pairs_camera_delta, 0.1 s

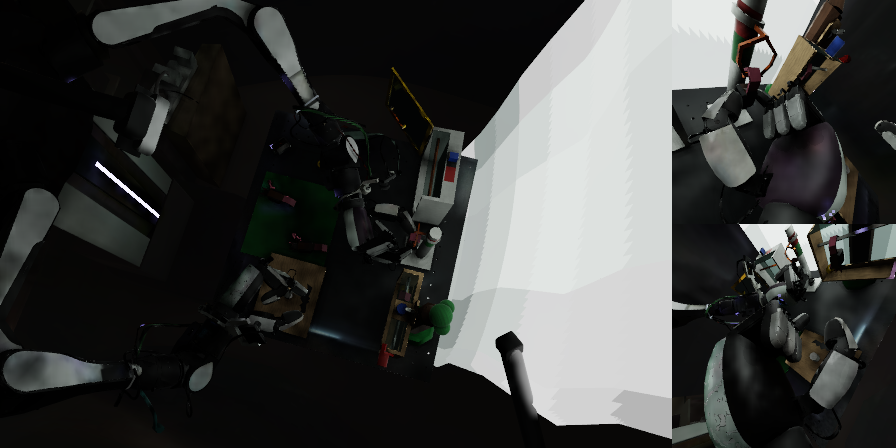R -72 151 1007, 82 22 53, -18 97 -13, 26, tips 19 98 73, 20 47 77, 16 74 8, 35 72 0, 52 73 -14. L 152 35 1096, 88 32 35, -25 94 -24, 23, tips 33 -93 68, 30 -43 69, 21 -72 11, 36 -69 -3, 50 -67 -14. Camera 1162, 0 -26 -97

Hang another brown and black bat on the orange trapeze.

R: grip=+6 thumb thumb_x=+0 thumb_y=-1 thumb_z=+0 index index_x=+0 index_y=+0 index_z=+0 | L: position x=+0 y=+2 z=+8 rotation rx=+0.0 ry=-0.1 rz=+0.0 grip=-23 little little_x=+0 little_y=+0 little_z=+0
